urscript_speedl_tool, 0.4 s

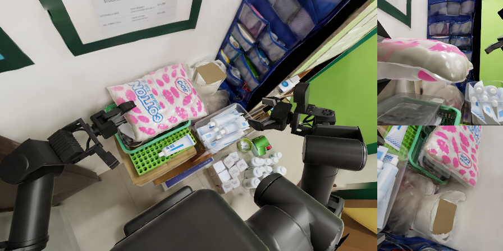R 325 503 295, -65 58 49, 61 1 79, 107. L -97 529 271, 74 5 67, -4 100 -3, 42. Camera 750, 16 91 39, 98 -18 0

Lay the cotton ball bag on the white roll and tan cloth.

speedl(in_tool([0.000, 0.000, 0.000, 0.00, 0.00, 0.00]), a=5) # right
rq_move(0) # right
speedl(in_tool([0.000, -0.018, 0.003, 0.03, -0.01, -0.01]), a=5) # left
rq_move(255) # left
